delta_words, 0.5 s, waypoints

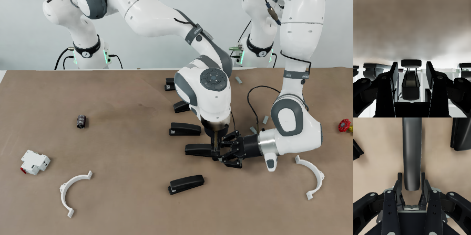R 151 837 470, 14 99 -2, 11 0 99, 45. L 153 875 469, -85 53 9, -10 0 -100, 46. Camera 891, 1 81 58, 100 -2 0

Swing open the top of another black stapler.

R right 0 tipaway 0 close 40 L away 1 tipaway 0 close 40
